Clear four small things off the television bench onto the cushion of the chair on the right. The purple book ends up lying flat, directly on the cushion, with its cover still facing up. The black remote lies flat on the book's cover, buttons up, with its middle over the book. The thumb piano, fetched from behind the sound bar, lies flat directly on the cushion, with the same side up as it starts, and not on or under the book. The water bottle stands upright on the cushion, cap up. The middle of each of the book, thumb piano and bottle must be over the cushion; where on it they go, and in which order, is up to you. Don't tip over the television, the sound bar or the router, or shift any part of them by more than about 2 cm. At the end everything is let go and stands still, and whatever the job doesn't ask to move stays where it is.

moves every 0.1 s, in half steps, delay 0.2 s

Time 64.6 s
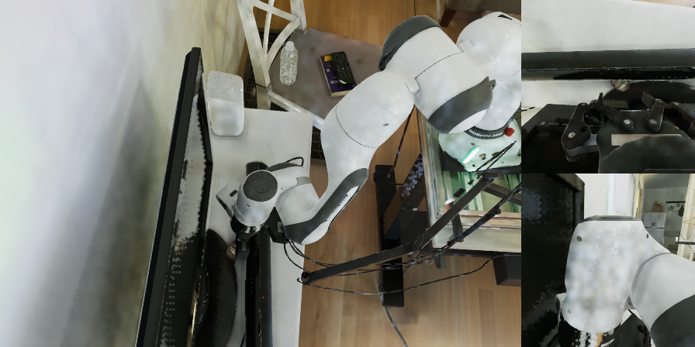C563 R487797353483598502499502400087e578655380

R487548503488500499500
R484546496491502504500
R486542488495502505500
R488540483497502505500
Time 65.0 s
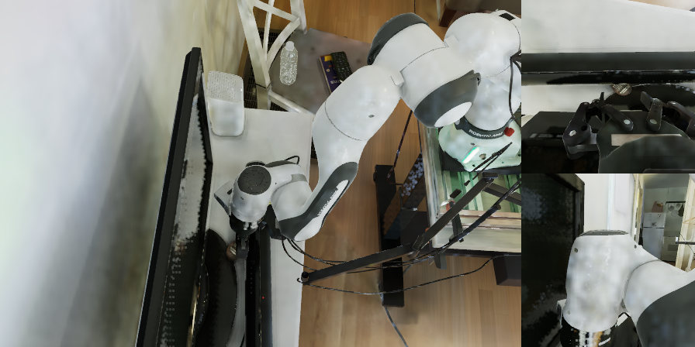C563 R487802355487599496501497400082e574658384

R487540485497502505500
R487538486496502507500
R486540490496502507500
R486540490496502507500
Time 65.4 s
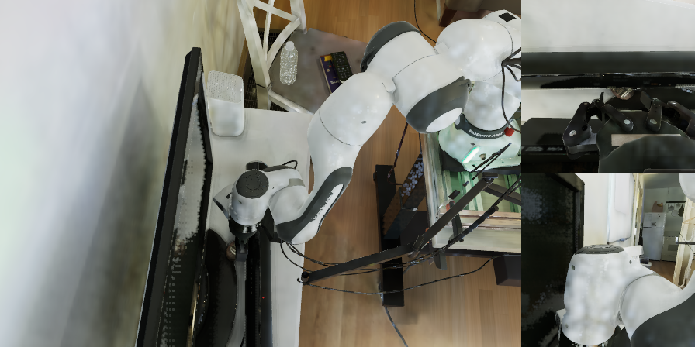C563 R487808354487599496501496400082e572663384

R486540490497502505500
R486540490497504505500
R485538492496504507500
R487528493496504507500
